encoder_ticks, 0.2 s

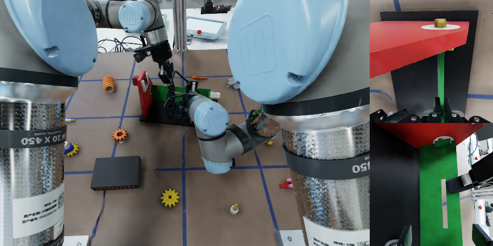R joints 115 -51 124 -221 -101 -72, 562 -17 80, 83 19 -53, 55 -10 83, 77. L joints -102 -132 -69 -85 75 -90, 623 39 80, -31 -21 -93, 94 -18 -28, 5. Camera -16 -11 612, 65 0 -76, -2 -100 -2
3358,1467,3454,-471,904,1229,77,892,542,1265,1083,2896,1021,5

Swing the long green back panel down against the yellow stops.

3358,1468,3454,-471,904,1229,77,890,633,1090,1319,2899,1019,0
